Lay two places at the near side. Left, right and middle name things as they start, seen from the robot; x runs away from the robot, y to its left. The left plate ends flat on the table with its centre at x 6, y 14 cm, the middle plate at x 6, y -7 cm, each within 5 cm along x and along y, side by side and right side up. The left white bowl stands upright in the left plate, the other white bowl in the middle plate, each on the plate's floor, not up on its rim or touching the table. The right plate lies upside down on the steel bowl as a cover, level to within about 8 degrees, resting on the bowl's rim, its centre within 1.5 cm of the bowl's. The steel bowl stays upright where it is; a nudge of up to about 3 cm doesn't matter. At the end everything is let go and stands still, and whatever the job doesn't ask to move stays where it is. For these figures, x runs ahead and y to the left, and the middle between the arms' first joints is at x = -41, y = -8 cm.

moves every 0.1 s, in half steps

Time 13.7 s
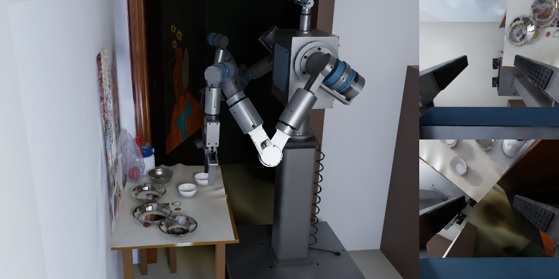C520 R499662796479598495431489572093e541634840 L501661592496600499488501599092e551631580

L498514505508496504500
L498528511516492505500
L496556520531482510487
L493578530544472517488
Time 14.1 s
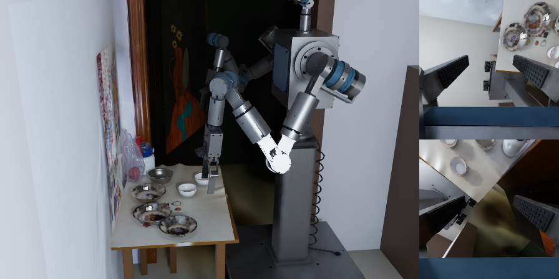C520 R499662796479598495431489572093e541634840 L499669594488598515477483596084e560638581

L494594532551468519480e624580521
L494600532553468518489e631576542
L496606531551470519483
L496610533551470519490
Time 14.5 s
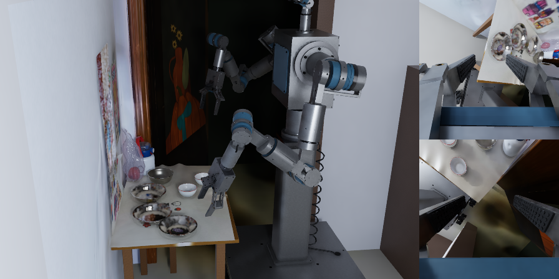C520 R499662796479598495431489572093e541634840 L496690600466583544463446575062e585653590

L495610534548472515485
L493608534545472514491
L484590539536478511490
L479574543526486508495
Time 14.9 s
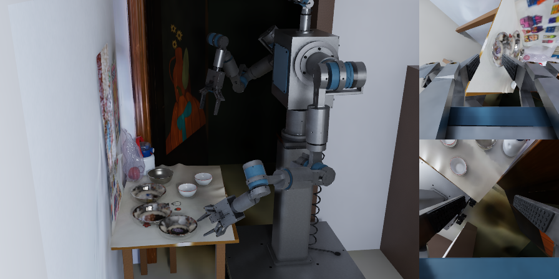C520 R499662796479598495431489572093e541634840 L495711605452567556458426552048e599657602

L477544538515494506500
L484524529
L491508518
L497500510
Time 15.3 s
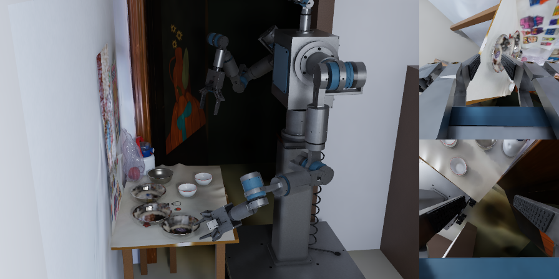C520 R499662796479598495431489572093e541634840 L491717609448562559458422546046e598658605

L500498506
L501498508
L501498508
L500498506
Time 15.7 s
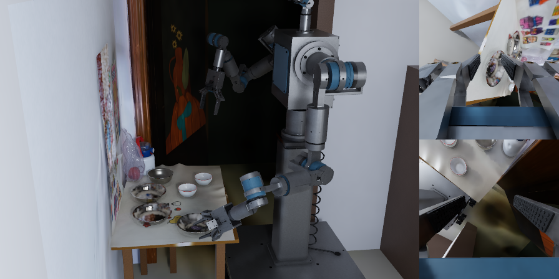C520 R499662796479598495431489572093e541634840 L491717610448562559458422546046e598658605

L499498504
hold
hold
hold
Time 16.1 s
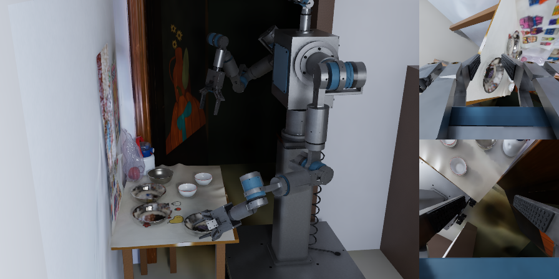C520 R499662796479598495431489572093e541634840 L491717610448562559458422546046e598658605

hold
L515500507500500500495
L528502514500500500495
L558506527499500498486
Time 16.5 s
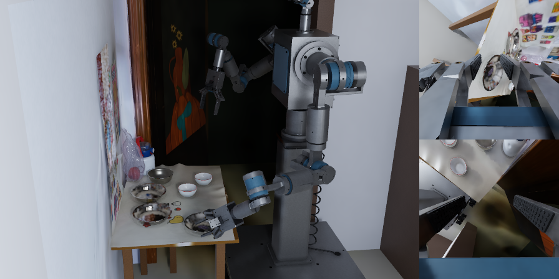C520 R499662796479598495431489572093e541634840 L495716612448562559459421546039e602658608

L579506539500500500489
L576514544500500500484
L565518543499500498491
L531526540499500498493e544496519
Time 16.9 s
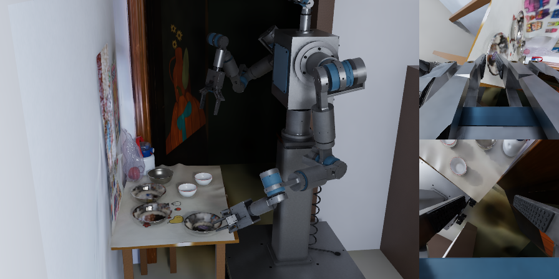C520 R499662796479598495431489572093e541634840 L508719620448562559459422547021e613658618

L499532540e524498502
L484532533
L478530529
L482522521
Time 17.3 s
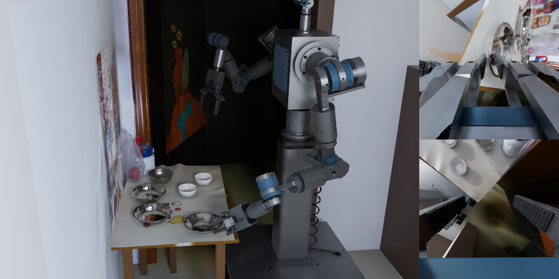C520 R499662796479598495431489572093e541634840 L507726627449563559458422547020e615658619

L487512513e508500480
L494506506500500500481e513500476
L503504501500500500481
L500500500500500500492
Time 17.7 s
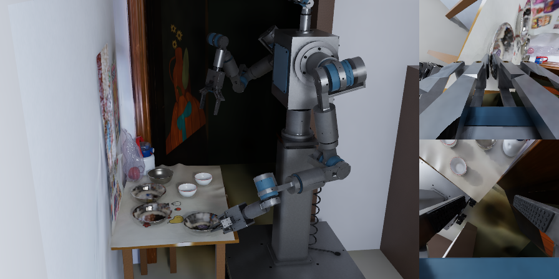C520 R499662796479598495431489572093e541634840 L504727629448562559459422547006e616658617

L500500500500500500495
L500500500500500500495
L500500500500500500495
L499488498
L500476500
L500456500
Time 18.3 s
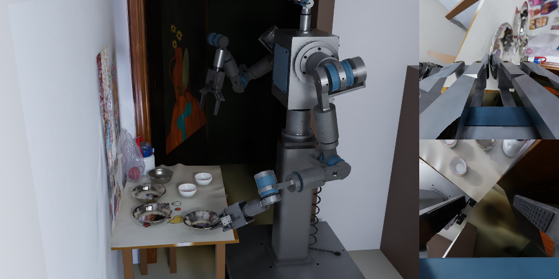C520 R499662796479598495431489572093e541634840 L504723629448562558459422547006e616658616

L500442500e518498483
L500452500e518498477
L504468501
L503484501
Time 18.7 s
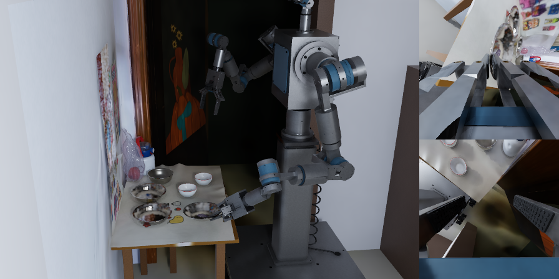C520 R499662796479598495431489572093e541634840 L504714629448562558459422547006e618658614

hold
hold
hold
L489500498
L475500494
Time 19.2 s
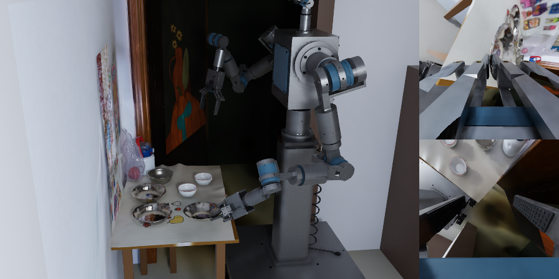C520 R499662796479598495431489572093e541634840 L503715629449563559458422547006e617658614

L466510493
L463524491
L475538494e483502476
L486546496e495500479
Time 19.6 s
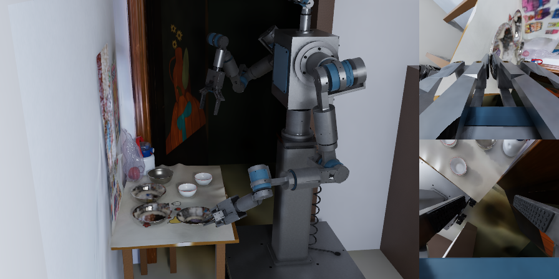C520 R499662796479598495431489572093e541634840 L497720627448562559459422547006e612658610

L497540497
L499532498
L498520501
L498510501
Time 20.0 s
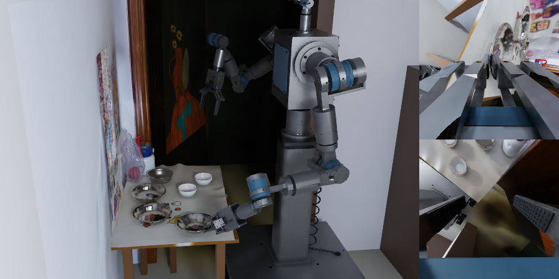C520 R499662796479598495431489572093e541634840 L497727628449562559458422547006e612658609

L499504498500500500514
L499502498500500500514
L500502500500500500512
hold
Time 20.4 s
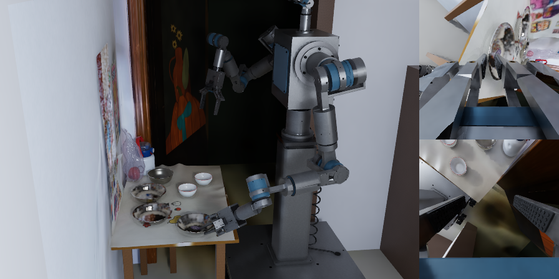C520 R499662796479598495431489572093e541634840 L497727628449562559458422546018e612658609

hold
hold
L506492494
L511486488
L523474473
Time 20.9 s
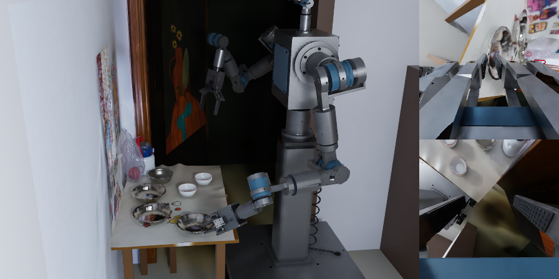C520 R499662796479598495431489572093e541634840 L497725626448562559459422547018e612658608

L532462464
L530446471
L523434480
L502440518495510498500
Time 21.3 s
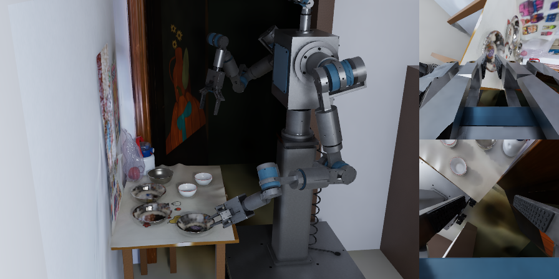C520 R499662796479598495431489572093e541634840 L503713621449563559459422548018e616657605

L485450554490518497500
L467466583486524496500
L459480603483528493500
L455482610481530494500e402502523
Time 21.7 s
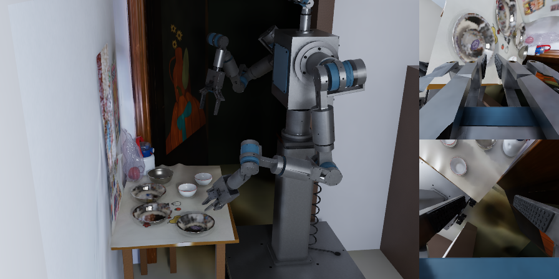C520 R499662796479598495431489572093e541634840 L497706640463571560465430562018e602658606

L455482610482530496500e396496525
L454486613482530496505
L454492613481530494505
L453498615481530494500
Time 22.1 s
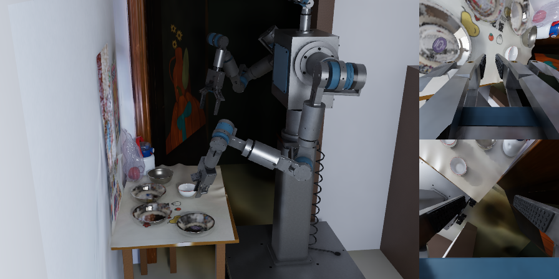C520 R499662796479598495431489572093e541634840 L488705664480580556478441577021e579655612

L453500615481530494500e376454515
L452502614482530496500e372440514
L453504609482530496500
L461518596488522496500
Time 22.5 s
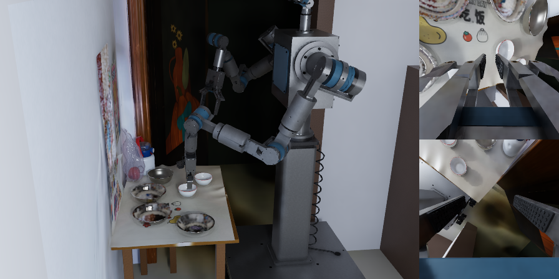C520 R499662796479598495431489572093e541634840 L478707688495588548493452587021e555643618

L471530582490516497500e422436531
L485534549495508498500e451458504
L493528522
L499516509
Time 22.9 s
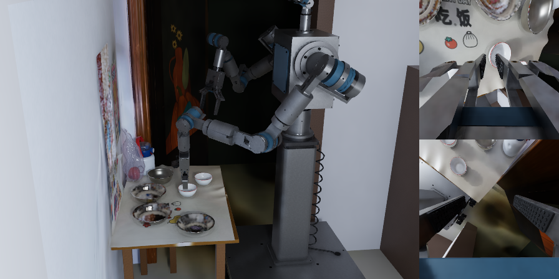C520 R499662796479598495431489572093e541634840 L475713696499589545496455589021e546636621

L501504502
hold
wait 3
L502514506
L506526511
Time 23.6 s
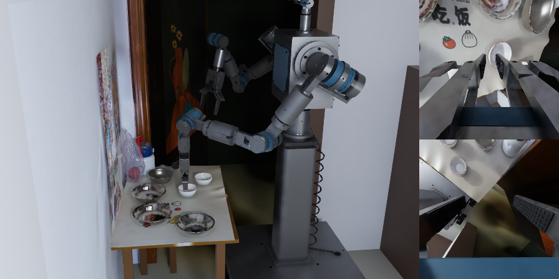C520 R499662796479598495431489572093e541634840 L476715697499589545497455589021e546636622

L508536516
L507544521e491494492
L505542521e483488489
L499538515
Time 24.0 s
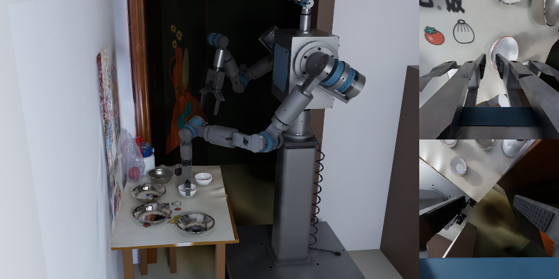C520 R499662796479598495431489572093e541634840 L478725701499589545497455589021e545635622

L499526515
L500518513
L500508506500500500479e489490493
L498502501500500500479e490492489
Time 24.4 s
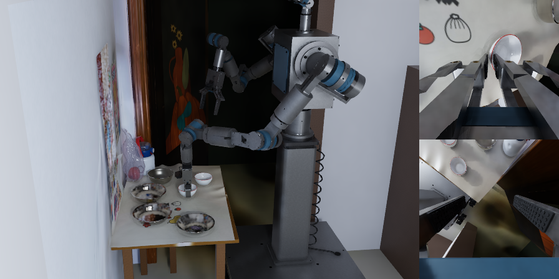C520 R499662796479598495431489572093e541634840 L478728704500589545497455589011e544634623

L497500497500500500490
hold
hold
hold
L500486500
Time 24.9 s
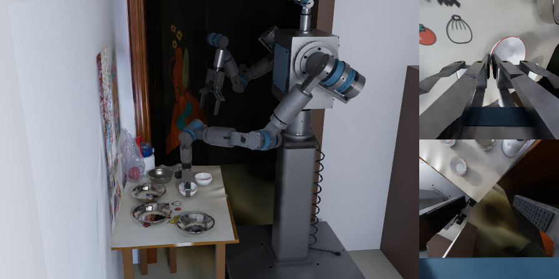C520 R499662796479598495431489572093e541634840 L478727703499589545497455589005e543633622

L500472500
L500450500
L500436500e485490469
L499446498e481484470
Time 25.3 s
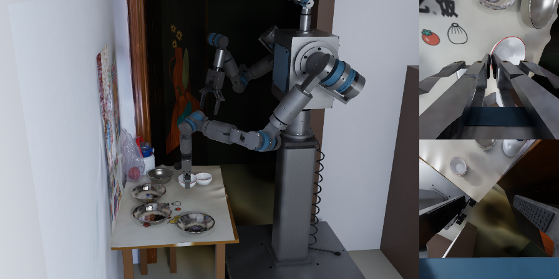C520 R499662796479598495431489572093e541634840 L477717704499589546497454589005e542632619

L499462496
L499482498
L500496500
hold
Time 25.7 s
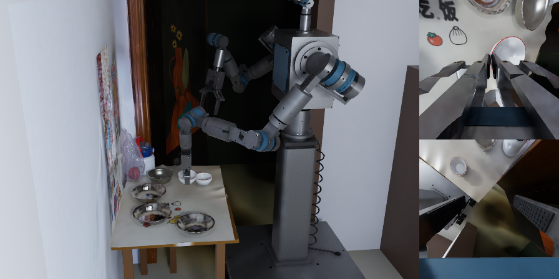C520 R499662796479598495431489572093e541634840 L477713704499589546497454589005e541631616

hold
L501500478498500501496
L505500458
L513502420494500500496
L519502388489500499496
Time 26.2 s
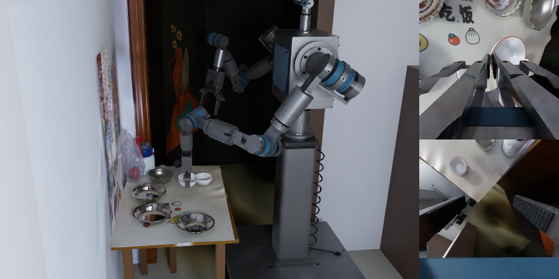C520 R499662796479598495431489572093e541634840 L478712691498591542498458591005e543633608

L519504371489500499496
L519502369491500499496
L520504366489500499496
L520502366489500499496
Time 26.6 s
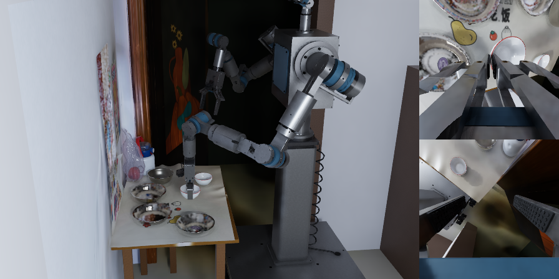C520 R499662796479598495431489572093e541634840 L482712664499593535497465593005e548635590

L522502368491500499496
L520502368491498499496
L519510377489498499496
L517514389492500501496
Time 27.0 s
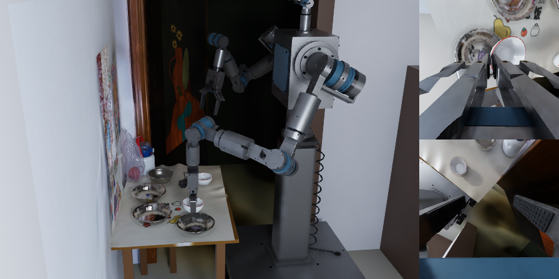C520 R499662796479598495431489572093e541634840 L486713637499596529497471596005e555634576

L511536428
L506556462497500499496
L504554486
L501546497e510518518
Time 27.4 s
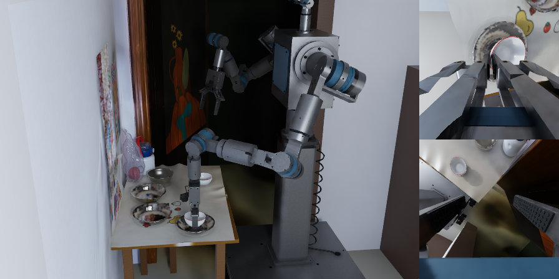C520 R499662796479598495431489572093e541634840 L488723629499596527497473596005e559635573

L501532502e510516516
L501518502
L500508500500500500514
L500502500500500500512
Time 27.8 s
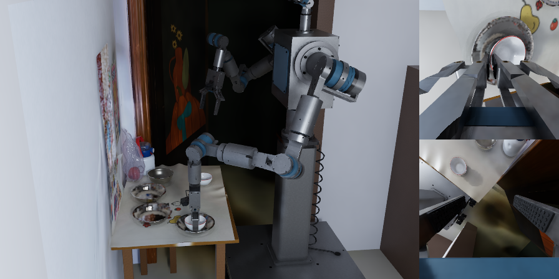C520 R499662796479598495431489572093e541634840 L488727630500596527498473596006e560636575

L500500500500500500510
hold
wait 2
L501490496
L500480494
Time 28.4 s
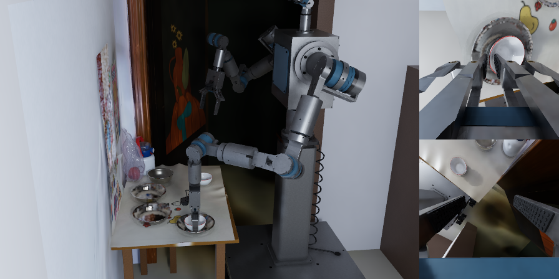C520 R499662796479598495431489572093e541634840 L488726630500596527498473596014e560636574

L496460489501498502500
L492442484503496501500
L473442482518488504509
L451446487530480509509
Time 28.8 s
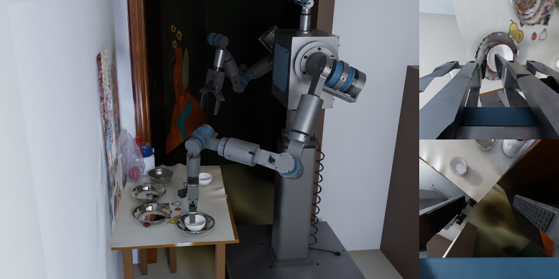C520 R499662796479598495431489572093e541634840 L483714627495593536492464593019e561634570

L431460490542470511515
L420472494553464512511
L417490492552462510516
L417504499550464510511
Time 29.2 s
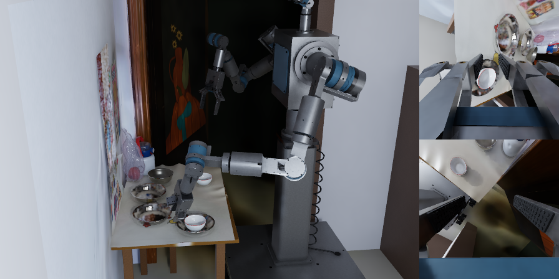C520 R499662796479598495431489572093e541634840 L467710625475574563477433570037e566636569

L431516515539474508511
L448526526527482504506
L465520529513492502500
L483516525
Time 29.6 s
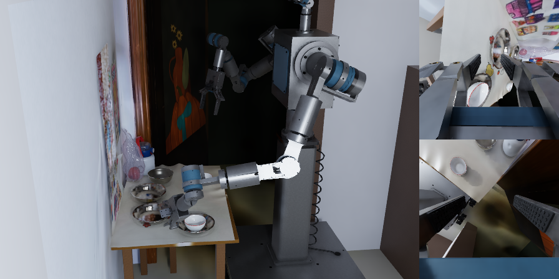C520 R499662796479598495431489572093e541634840 L459715629466563570471422556044e563639575

L492506513e497506516
L498502505e503506509
hold
hold
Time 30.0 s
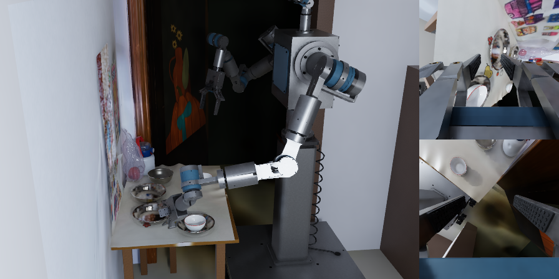C520 R499662796479598495431489572093e541634840 L457716630466562570472422555044e562639578

hold
L494510513501500502490
L486522528501500502490
L481532543500498500479
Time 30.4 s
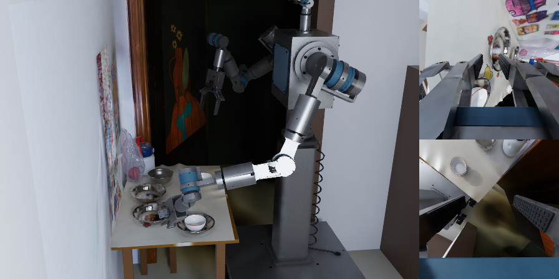C520 R499662796479598495431489572093e541634840 L456719634465562571472421555031e560639581

L476536553500500500485
L478534548500500500491
L479526539
L484520529
